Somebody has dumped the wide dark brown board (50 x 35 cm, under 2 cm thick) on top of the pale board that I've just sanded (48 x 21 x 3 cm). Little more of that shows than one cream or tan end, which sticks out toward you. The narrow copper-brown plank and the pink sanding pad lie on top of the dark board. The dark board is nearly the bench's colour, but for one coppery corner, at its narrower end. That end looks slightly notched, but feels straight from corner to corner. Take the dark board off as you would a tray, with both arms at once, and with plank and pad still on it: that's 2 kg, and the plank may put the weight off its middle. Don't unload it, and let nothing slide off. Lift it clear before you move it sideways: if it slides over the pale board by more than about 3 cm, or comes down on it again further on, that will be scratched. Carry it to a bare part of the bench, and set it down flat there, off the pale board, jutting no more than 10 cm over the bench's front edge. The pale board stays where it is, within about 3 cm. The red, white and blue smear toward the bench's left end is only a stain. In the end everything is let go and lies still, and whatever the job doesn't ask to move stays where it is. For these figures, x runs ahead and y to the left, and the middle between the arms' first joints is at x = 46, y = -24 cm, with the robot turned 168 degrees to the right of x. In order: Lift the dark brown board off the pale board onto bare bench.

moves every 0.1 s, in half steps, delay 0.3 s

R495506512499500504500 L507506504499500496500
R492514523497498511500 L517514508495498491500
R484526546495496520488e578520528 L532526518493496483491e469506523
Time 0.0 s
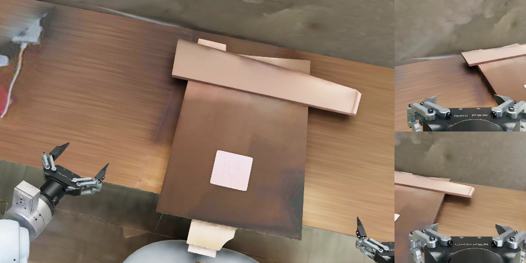C575 R600771274497559581600500503104e560731134 L438770309538558572589500454104e417733164

R480536562492496525488e602522540 L544534525492496477491e461510532
R474548578488496532480 L557550528486498473484
R469554591488496539487 L563556534485496467488
R469566590485492537480 L569554539487496466483e495546555
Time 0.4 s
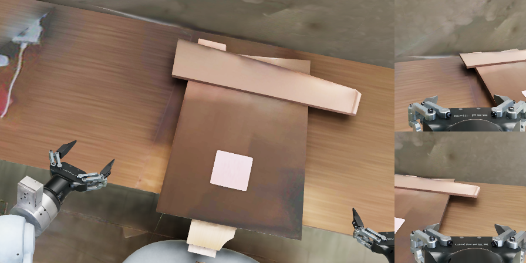C575 R597774281489560579599511505098e570733138 L442773312541557572589491456099e416735167

R471566591486494539486e624502609 L569556539484494465489e492538554
R476562594486496539480e599510618 L568560537485496467484
R479564595485496537487 L566558538485494467489
R477562596488496539492 L566558538484494465493e512540553
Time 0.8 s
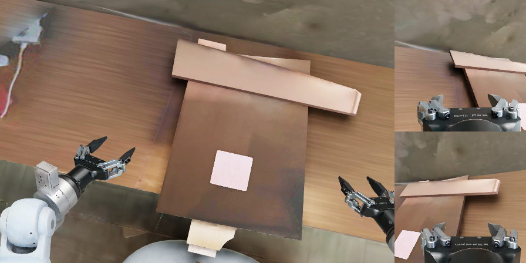C575 R589783299469560574592539507076e599733154 L455783318551553567586466461081e415743177

R475560598488496539500e546518635 L569556539484494465500e501532556
R482556586489496534500e539506624 L557556532486496473500
R489548574489496528500 L552546529489496474500
R494538552491498519500 L537532521491496482500e493512535
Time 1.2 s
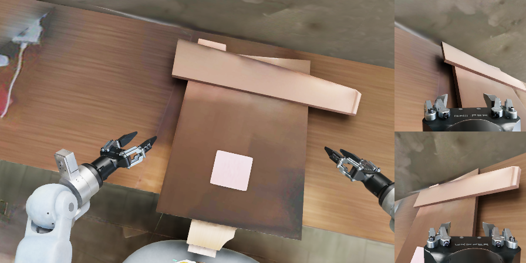C575 R581794319449554567576565506061e613738178 L469794326561546564576442470068e417751187

R496526538495500514500 L527522515494498487500e473500528
R501514518498500507500 L512514505
R502508506e510490512 L504508501
Re509490504
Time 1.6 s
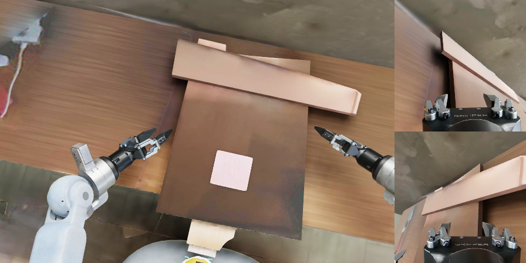C575 R577802332438547563562578503061e617740197 L478801331566540563566429476068e418756194

R504502499
R504502499
hold
hold
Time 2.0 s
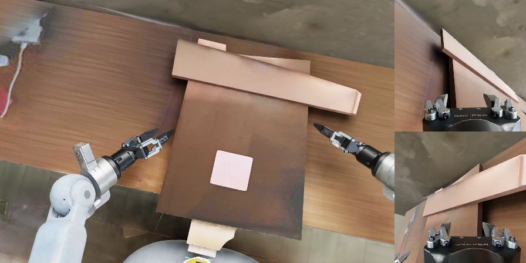C575 R577803333436546562560580503061e618739201 L479803331567540563565428477068e417756196

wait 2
R492526508 L513526511
R481548516 L527550522
R479544514 L526548518e482506538
R480538518e503498532 L532540524e477504546
R476538527e503496543 L538546531
R478534518 L534534526
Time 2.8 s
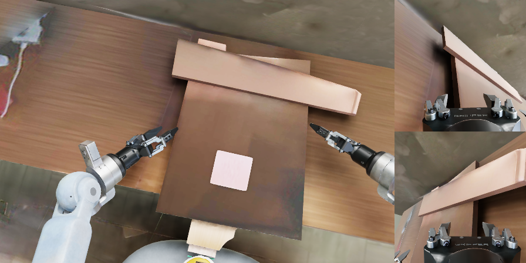C575 R575809335437546562561579503061e616741204 L482808334567539563565428476068e417757200

R475522523 L535526528
R471518531 L542522538e506514550
R469510531e497498536 L546512539e502512553
R476506525e507490531 L536508532
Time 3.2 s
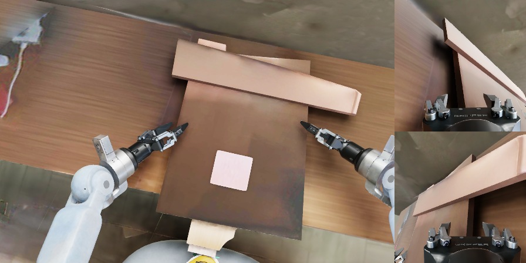C575 R571816339437546562561579503061e615742210 L488815340567540563565428476068e416759208

R490502515499500498460 L519504517500502500460
R495500505500500500460 L508502506500500500460
R498500501500500500460 L502502499498500501460
R496498501500500500464 L503500497498500501460
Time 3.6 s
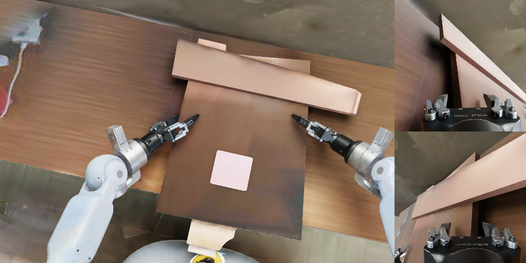C575 R566818344437546562561579503055e614742215 L495817347567540563565428476063e418762216

R494498502500500500464 L503500497500500500460
R494496502500500500464 L503500497500500500460
R494490502 L503492497
R494484502 L504484499
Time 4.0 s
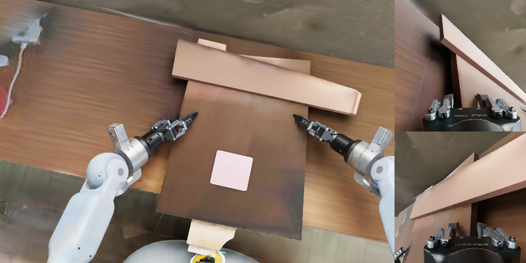C575 R566818344437547562561579502037e614742216 L495817347567540563565428477045e418762217

R494466502 L504468499e478492502
R493450504e528472496 L503454503e472488504
R490438509505498503490e531466500 L504440507
R490430515507498502490 L503434512506500498490
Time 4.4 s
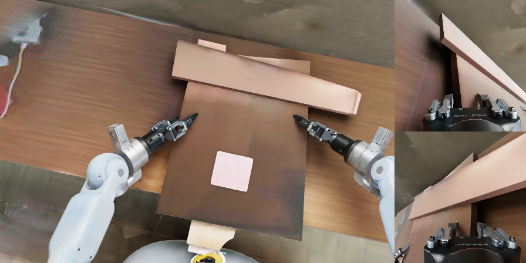C575 R566818343438548562562579501038e615741215 L495817346567542562565428478045e418762217

R488448516507498502490 L501450512506500498490
R487464514507498504490 L501468510506500498490e487494506
R489474511505500505490 L501478510e488496508
R491476511505500505490 L503478510
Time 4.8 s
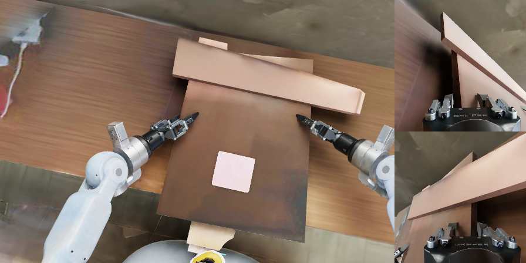C575 R567812343438549561562578500038e619737214 L495811346567542561566428478045e414760216

R491474513505500503490 L503478510
R492472515505500503490 L503478512
R491476513 L503480510
R492484508 L502488506
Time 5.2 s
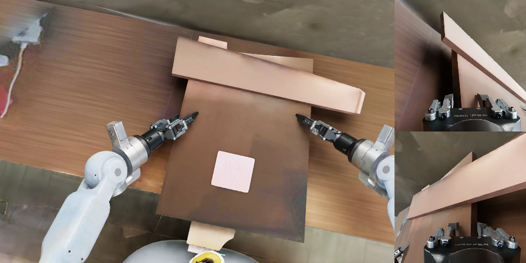C575 R567812343438549561562578500038e619737214 L495810345567542561566428478045e413760217

R492490502 L502494501
R492494502 L502496501
R494494500 L502496501
R494496500
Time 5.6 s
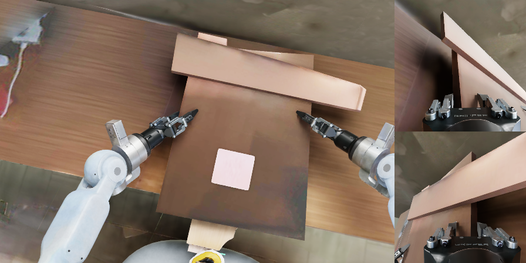C575 R567809344438548562562579501037e620737214 L495808347566541562566428477045e413759217

R494496500
R494496500
R494496500
R484492502 L492492502
R472486506 L482486503
R451484509499498502490 L460484507498500499490
R437486513497496503490e499496525 L446486509496498499490e449474512
R414490520496496501490e494500537 L425490513e435464514
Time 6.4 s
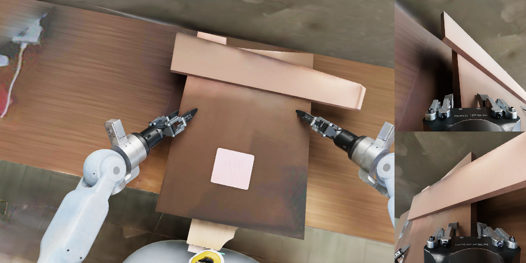C575 R566808345438548563562579501037e619737214 L494807347567541562566428477045e411759217

R403492523498494501490 L413496514499498502460
R386498523498494501490 L398504514496498501460
R380500523496494501490 L390508514494498502460e439456513
R374498526 L384506517e436450518
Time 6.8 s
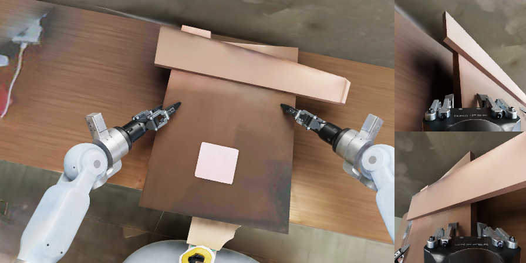C575 R553806348437548561561579500037e618738219 L481804350566541563566427479043e403754219

R375496528 L385504519501498502490
R376498526500494500490e453520555 L386506517498496501490
R376498524500494500490e450516558 L386508515
R374498524501494502490 L384506516498496501490e455452525
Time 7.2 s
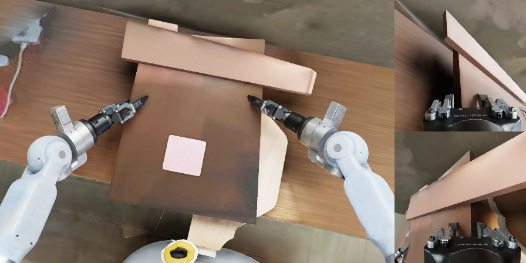C575 R531806354436549559561580500037e609744227 L459804355564543563566428481043e392746222

R374500524501494502490 L383506518e456450529
R376500526500494500490 L384508517
R376500526 L384510517498496501490
R380500525500494500490 L389508518
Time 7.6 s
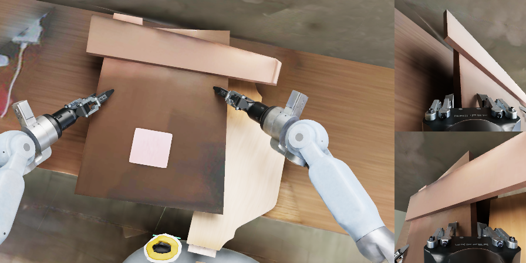C575 R508806360434549558561580502037e598748238 L436804359563543565567428483043e384738226

R384502524500494500490 L395508517e484472540
R398506520 L407512515498498501490e487476543
R407510515 L416516513
R427524512500496500490e449488539 L436528509498496501490
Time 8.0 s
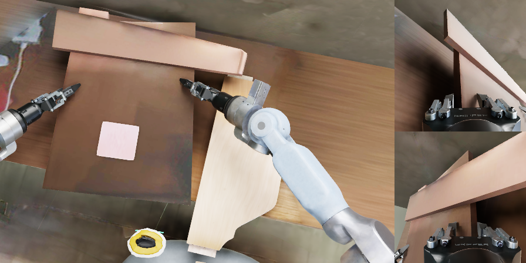C575 R486806366433549556561579503037e584751248 L414804363562542566567428484043e380733232

R438530509e454486538 L446534507
R454538506 L464544506
R463546502 L472550504
R477548498 L486552502
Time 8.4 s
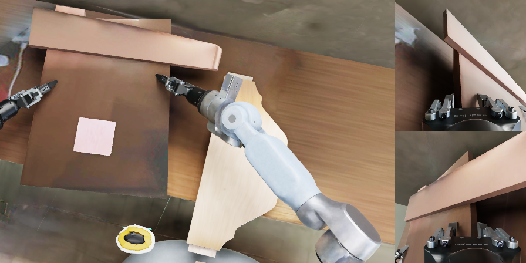C575 R471809370432549555560580504037e572750255 L399807365560543567568428485043e380731240

R485546498 L494550500
R489534497 L498540499
R488524495 L497530497
R487510497e493492512 L496516499
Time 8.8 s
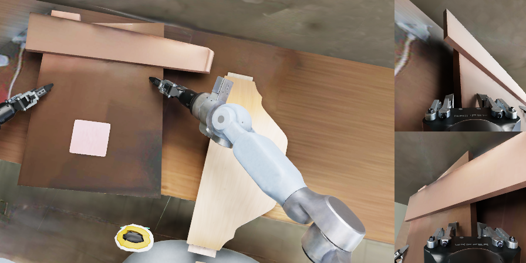C575 R467818371432549555560580504037e566749258 L395816366560543567568428485043e384735247

R486504495e497492511 L498508499
R488502495 L499504496
R490500492 L499504496
R490500492 L499506496
